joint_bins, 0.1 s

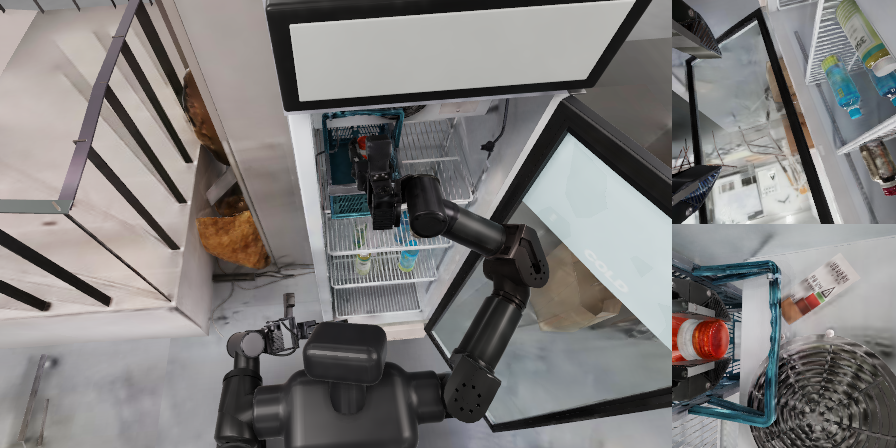R joints -106 -40 62 -108 -127 34 -83, 578 -98 769, 97 3 -24, 3 -100 1, 38. L joints 13 10 4 -121 66 81 -16, 287 -19 219, 18 -93 -32, -28 -36 89, 106. Camera -86 9 1480, 52 -2 -86, -8 -100 -3

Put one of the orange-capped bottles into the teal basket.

131 132 133 139 134 129 136 52 128 128 128 128 128 128 128 255
